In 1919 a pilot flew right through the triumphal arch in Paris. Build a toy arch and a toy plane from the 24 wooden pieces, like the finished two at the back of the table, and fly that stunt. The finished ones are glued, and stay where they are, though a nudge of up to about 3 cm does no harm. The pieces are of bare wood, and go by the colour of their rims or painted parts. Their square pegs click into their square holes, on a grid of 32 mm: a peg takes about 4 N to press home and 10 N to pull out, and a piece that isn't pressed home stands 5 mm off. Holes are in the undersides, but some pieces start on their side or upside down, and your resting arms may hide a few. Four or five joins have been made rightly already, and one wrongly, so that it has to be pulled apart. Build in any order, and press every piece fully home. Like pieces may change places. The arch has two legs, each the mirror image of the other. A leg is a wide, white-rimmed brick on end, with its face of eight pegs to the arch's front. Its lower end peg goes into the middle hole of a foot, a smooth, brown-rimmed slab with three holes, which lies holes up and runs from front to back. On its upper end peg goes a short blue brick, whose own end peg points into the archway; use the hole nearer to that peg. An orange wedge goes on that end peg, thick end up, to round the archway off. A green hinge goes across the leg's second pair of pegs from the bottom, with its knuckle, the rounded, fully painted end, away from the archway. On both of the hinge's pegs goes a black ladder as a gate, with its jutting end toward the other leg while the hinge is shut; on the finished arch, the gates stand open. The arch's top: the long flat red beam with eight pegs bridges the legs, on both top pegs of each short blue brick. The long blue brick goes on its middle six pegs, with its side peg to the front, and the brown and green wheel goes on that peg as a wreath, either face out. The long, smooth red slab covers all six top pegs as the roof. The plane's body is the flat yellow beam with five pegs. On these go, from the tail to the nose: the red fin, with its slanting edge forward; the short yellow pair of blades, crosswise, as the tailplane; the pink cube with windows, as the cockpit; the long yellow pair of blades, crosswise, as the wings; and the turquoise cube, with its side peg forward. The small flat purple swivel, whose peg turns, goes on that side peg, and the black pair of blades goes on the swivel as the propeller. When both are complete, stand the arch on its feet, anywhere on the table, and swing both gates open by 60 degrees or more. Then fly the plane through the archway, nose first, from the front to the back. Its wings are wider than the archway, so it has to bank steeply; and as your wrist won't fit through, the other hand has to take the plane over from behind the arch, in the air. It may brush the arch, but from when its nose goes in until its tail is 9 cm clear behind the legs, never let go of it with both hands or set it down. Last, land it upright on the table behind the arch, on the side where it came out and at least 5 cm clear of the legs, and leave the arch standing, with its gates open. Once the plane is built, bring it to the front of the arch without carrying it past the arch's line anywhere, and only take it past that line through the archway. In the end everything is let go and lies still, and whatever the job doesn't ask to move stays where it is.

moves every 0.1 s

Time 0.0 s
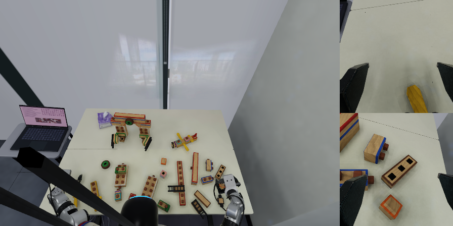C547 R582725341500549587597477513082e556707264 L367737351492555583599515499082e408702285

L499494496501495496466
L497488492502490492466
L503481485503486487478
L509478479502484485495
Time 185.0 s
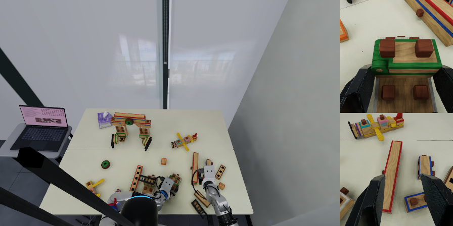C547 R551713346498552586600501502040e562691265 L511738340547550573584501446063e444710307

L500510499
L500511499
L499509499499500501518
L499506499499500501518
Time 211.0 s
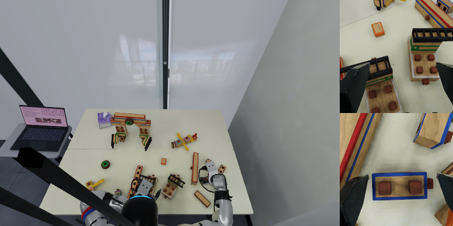C547 R562742348488588547597501523079e558693286 L486716328547551572584500445079e419695303

R497509503
R497507503
R497504502500500500460
R497502501500499501460
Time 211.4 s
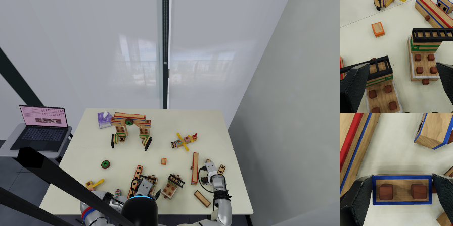C547 R562744349488588547597500523067e557694287 L486716328547551572584500445079e419695303

R496501501500499501460
R496501501500499501460
R497501501500499500460
R496501501500499500460
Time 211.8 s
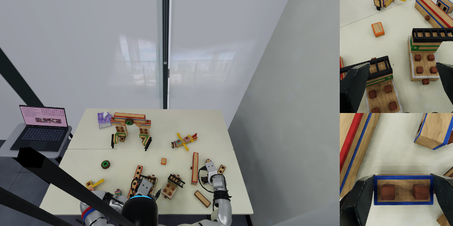C547 R562744349488588547597500523063e557695287 L486716328547551572584500445079e419695303

R497501501
R497501500
R498501500
hold
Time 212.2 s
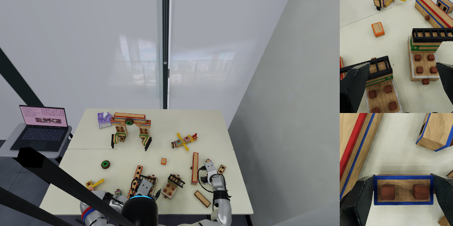C547 R562744349488588547597500524063e557695287 L486716328547551572584500445079e419695303

hold
hold
R500495499 L504498507497501495471
R500489499 L509497513494502489471
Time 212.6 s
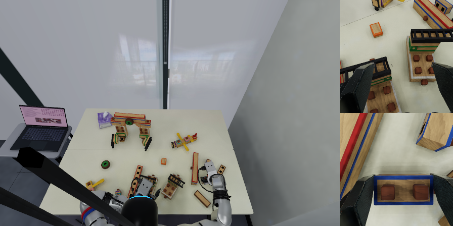C547 R562744349488588547597500524063e557695287 L486716328549551571583499444069e419695303

R499478500 L508496521492503483482
R501468502 L507496524491503480500
R494460506504497501490 L500495526493503480500
R489459507505495502490 L498493524495503480500
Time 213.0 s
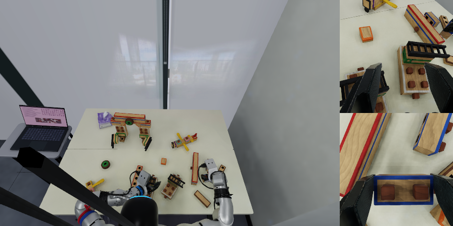C547 R560734350488587547597499526063e558690288 L488716336563546563577473443051e414695299

R488462508505494502490 L495493521497502484500
R483465510506492502490 L492493520497502485500
R479467511507490502490 L486493521498502484500
R477470511508489502490 L483495521497501485500e492506486
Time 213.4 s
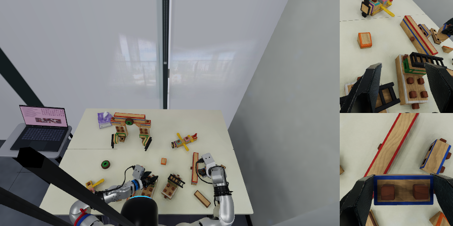C547 R554724353481584551594500535063e558686289 L486716342571538559571459442051e411695295

R475471512509487501490 L477494520498501483500e491508484
R472472513510485501490 L470493520499502481500
R477477511509488501490 L472492518501501485500
R476480510510488500490 L471493519501500484500
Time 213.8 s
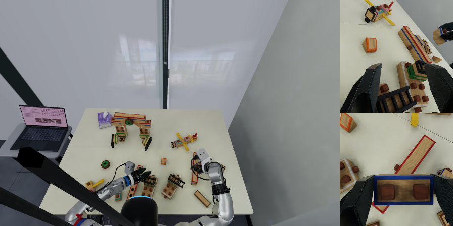C547 R544716358470578555586498550063e557685291 L476716348579525556559442443051e408698289

R472480511511486501490 L469495519501500481500
R476480510510487501490 L472497517500499485500e501512493
R474479510510486500490 L483495511501499491500e502512496
R470481510511485500490 L495493505502500497500
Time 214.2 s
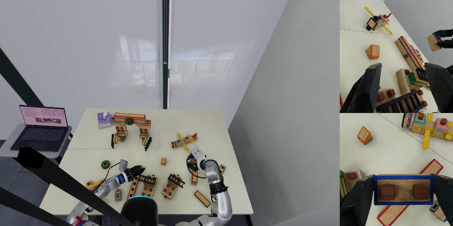C547 R536711360461573557579494561063e556685292 L469716352582514556550433444051e408701287

R477485508509488500490 L497493503
R476485506510487500490 L499495501
R472482506511485499490 L500496501
R463480507513481500490 L500496501e503509498
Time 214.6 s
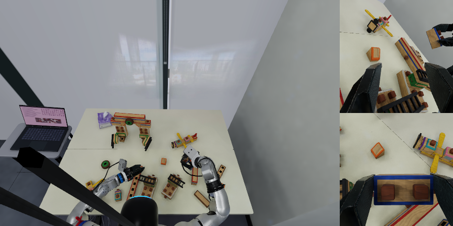C547 R524706363449565556565486575063e554686295 L469715353581513557550434443051e408701287

R463481506514481499490 L500497500e503510498
R464483503514481499490 L499497501
R463483502515481499490 L498498502
R463484500515481499490
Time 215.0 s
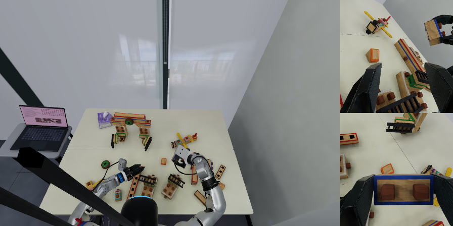C547 R511702364437558552546475585063e552687299 L469714353581512557550435443051e409703287

R463486499515481499490
R464488498515481499490 Le503509498
R464489497515480499490 Le504510498
R465491495515481498490
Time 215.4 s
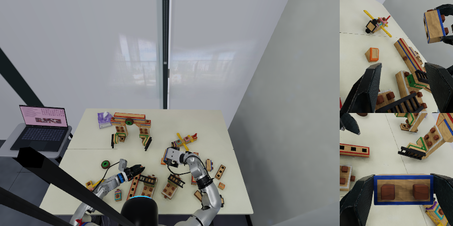C547 R497699362426551544525461588063e548690302 L469715353581512557549434443051e410705286

R466493495515482498490 L498499501
R467498493516482499490
R467500493516481499490
R468507492516482499490
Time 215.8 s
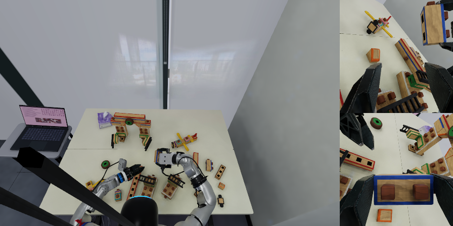C547 R485700359418545534505446584063e544693305 L469715353581512557550435443051e410705286

R470513492514484499490 Le504508498
R479508495511488500490 Le504509498
R488511498508493500490
R494513499506496500490
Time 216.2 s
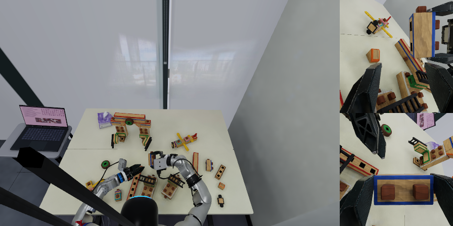C547 R478705357414543527493437577063e540696307 L468715353581512557550434443051e411707286

R493513498505496501490
R494510499504497501490
R495507500503497501490
R496505500503498501490
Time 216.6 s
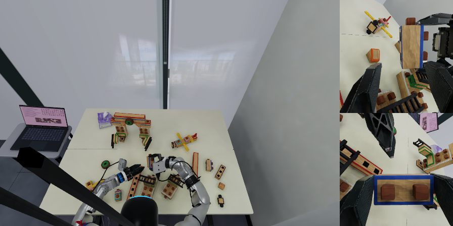C547 R476710356413543525489434574063e539699306 L469715353581512557550435443051e411707286

R497505501503498501490 Le504507499
R497505500 Le504507499
R497504500502499501490
R497503500
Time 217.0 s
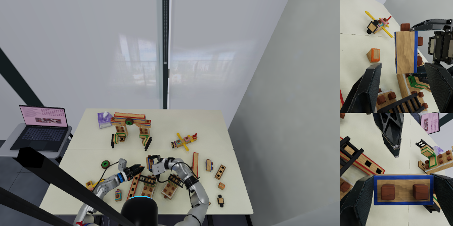C547 R475713356413542524488433573063e538700306 L468715353581512557550435443051e412709286

R498500501
R499498501
R500497501
R499497501
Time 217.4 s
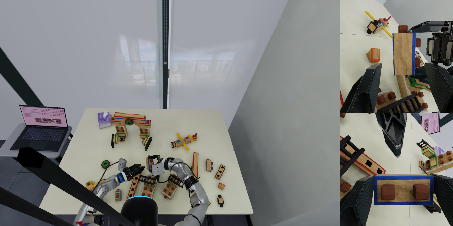C547 R475714356413542524487433573063e538701306 L469715353581512557550435443051e412709286

R499497501
R499496501
R499497501
R500497501
R500497501
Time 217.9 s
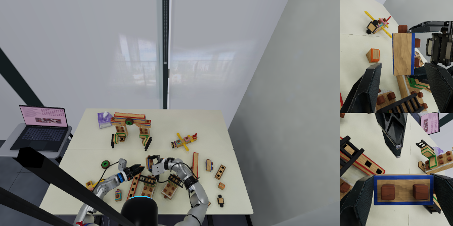C547 R474714356413542524488432573063e538701306 L469715353581512557550434443051e412709286

R500497501
R500498500
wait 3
L507500502499497501500
L513501505499495502500
L517499504499496502500
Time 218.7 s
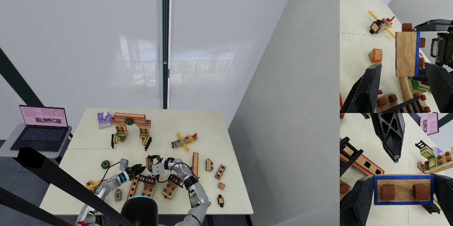C547 R474713356412541524488432573063e538701306 L470716354579515560553435446051e413710286

L514499505
L511499505
L510500505
L507502505
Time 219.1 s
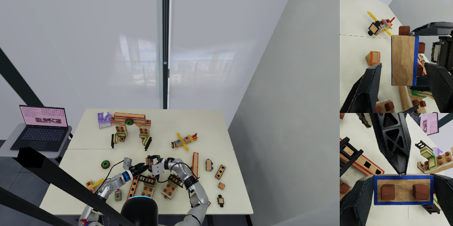C547 R474713356412541524488432572063e538701306 L474715356578515561554435447051e416711289

L507502505
L507501505
L507500505
L505500503501500501460e506504503
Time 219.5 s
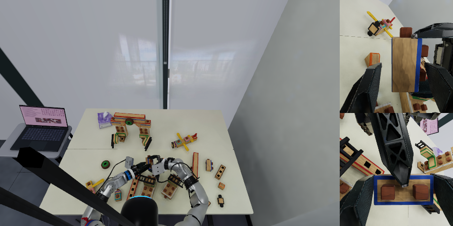C547 R474713356412541525488432572063e538701306 L476716358578515561554435447045e417712291

L503500501501500501460e505504501
L501498500501500501462
L499500501500500501470
L499500501500500501470
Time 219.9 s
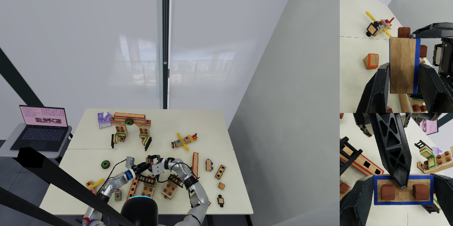C547 R474713356412541525489432573063e538701306 L477716358578515560554435447032e418713291

L499500500500500501470
L499500500
hold
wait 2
R500500500500499499519
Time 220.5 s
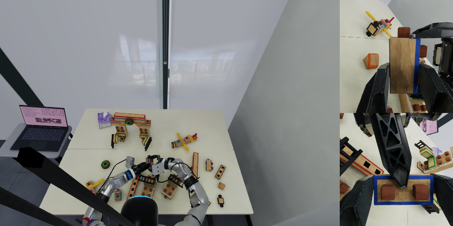C547 R474713356412541525489432572063e538701306 L477716358578515560554435446032e418713291

R500500500500499499519
R500501500500499500517
R500502501 L502498499
L502499500
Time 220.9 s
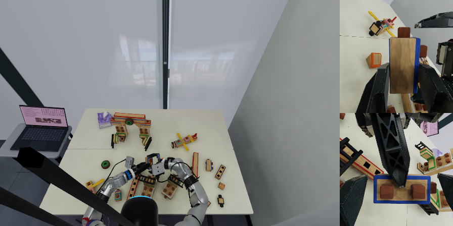C547 R474713356412541524487432572081e538700306 L476716358578517561555436447032e418713291

L502499500
hold
L502499500
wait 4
R506498499 L489500502499498501490
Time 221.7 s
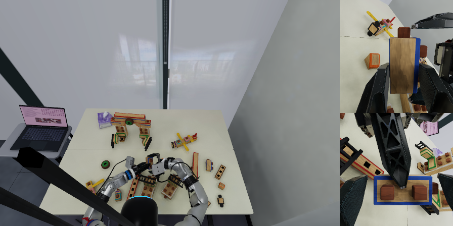C547 R474713356412541524488432572081e538700306 L477716358578516561555435447032e418712291

R511495497 L477501504497497503490
R517492495 L466507503494495505490
R518489494 L461513501491495506490
R516489494 L465513499492495505490
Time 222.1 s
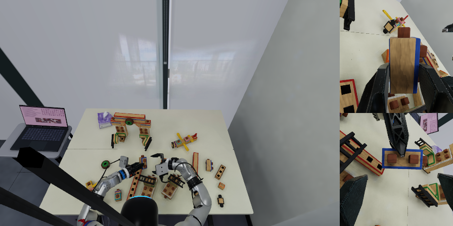C547 R479712355412542524488432573081e541700305 L467718359574524563561437453032e414709289

R520489495500502502500 L465515495491495505490
R524489496499505503500 L465517491489495505490
R526489497498507503500 L464517490489495505490e491496487
R521490503497511507467 L470501487492497501490e491496486
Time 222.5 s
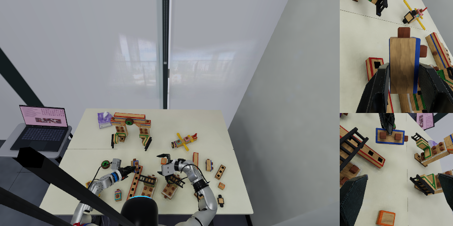C547 R488709354413540529495434575075e547699300 L454725356568537563568436465032e410706285

R517493508496515510467 L474486483496500498490
R513495512496516512478 L488469488504503495490
R512494512496515511500 L504459494510506492490
R509495510497512509500 L510463499510505492490
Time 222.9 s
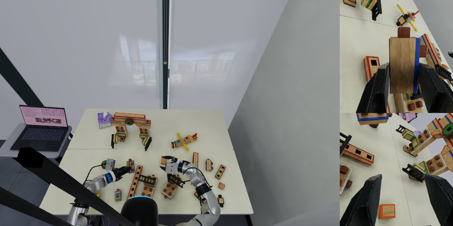C547 R493708357415531542516439577048e549701296 L451716353572531562564434460032e408704282

R510495510497512509500 L509463499511505492490e504505504
R513495511497514510500 L508460499513506491490e505506506
R511495509497511508500 L506467499511505493490
R513495509497512509500 L500483499506502498490
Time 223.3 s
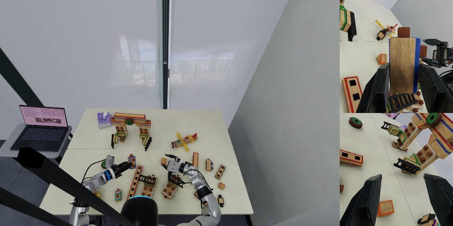C547 R497708361419524553534445576048e550702294 L455704353578516561555435448032e409706284

R517495511496515510500 L499495499
R522497512495518512500
R524496512495518512500 Le504506502
R526497511495518512500 Le505507502
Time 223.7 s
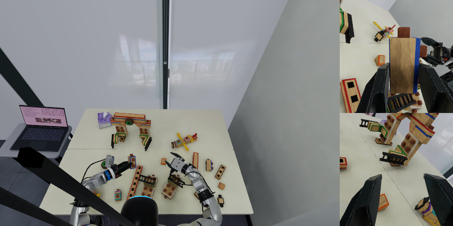C547 R504708365429518568556456570048e551704290 L455703353578515560554435446032e409706284

R527498509495518512500
R529500508495519512500 L497500500
R530501507495519511500
R532502505495519511500
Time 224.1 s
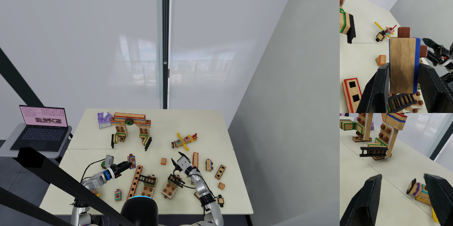C547 R514709367444514582576469557048e552706286 L454703353578516561555435447032e410707285

R533503503495518511500
R534505501494518510500
R534506500494519510500 Le505506503
R535507497494519509500e500508485 Le505506503
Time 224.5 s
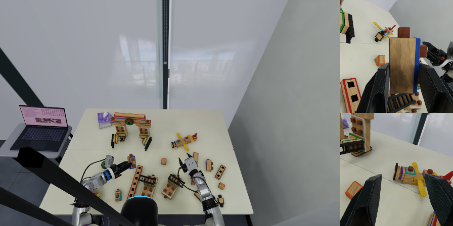C547 R527713368462515591590484540048e553708282 L455703352578515561554435447032e411708285

R537508495494519509500
R538509492494519508500
R539510490493519507500
R537512487493519507500
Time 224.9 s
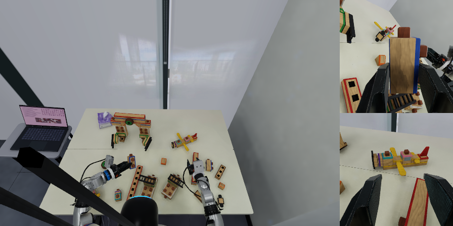C547 R540718365483521596598496518048e553710276 L454703353578516561555435447032e411708285

R537513485493519506500
R524508490495512504500
R524507488495512503500
R527510484494514503500
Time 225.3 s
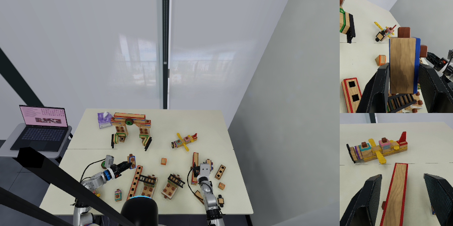C547 R549721361497526596600502502048e553711272 L454703353578516561555435447032e411709285

R523509485495512502500 Le504504502
R523508484495512503500 Le504505503
R526510481494513503500
R523510482494511502500
